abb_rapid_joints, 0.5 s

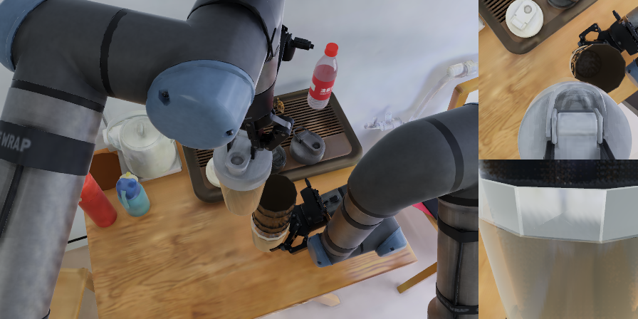R joints -90 -127 -142 0 160 -89, 366 -182 27, 1 94 -34, 100 -1 0, 78. L joints -125 -102 -51 -117 90 2, 369 -117 490, 0 0 -100, -60 -80 0, 34. Camera 70 -12 1007, 47 -16 -87, -32 -95 0
T_ROB_R: MoveAbsJ [-90.1,-127.1,-141.6,-0.4,160.0,-89.4], vmax, fine, tool0;
T_ROB_R: g_MoveTo 77.6;
T_ROB_L: MoveAbsJ [-124.5,-102.2,-51.3,-116.7,90.1,2.2], vmax, fine, tool0;
T_ROB_L: g_MoveTo 34.0;

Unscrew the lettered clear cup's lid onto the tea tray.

T_ROB_R: g_MoveTo 37.6;
T_ROB_L: MoveAbsJ [-130.2,-111.8,-38.7,-119.8,90.1,-3.6], vmax, fine, tool0;
T_ROB_L: g_MoveTo 0.0;
